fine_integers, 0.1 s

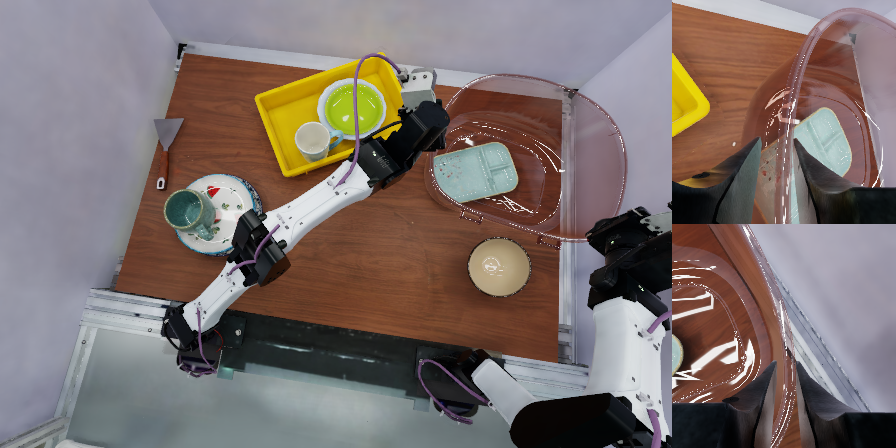R 345 -537 153, 74 -45 -51, -54 -84 -5, 14. L 517 -173 162, 82 -41 -41, -16 -84 53, 24. Camera 134 -12 794, 20 5 -98, 15 -99 -2
34521,-53722,15308,24200,-7517,14078,1373,51676,-17270,16174,22411,1713,12550,2436

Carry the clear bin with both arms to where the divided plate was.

35738,-52884,14929,24409,-6982,15224,0,52677,-16734,14076,22487,1219,12682,0
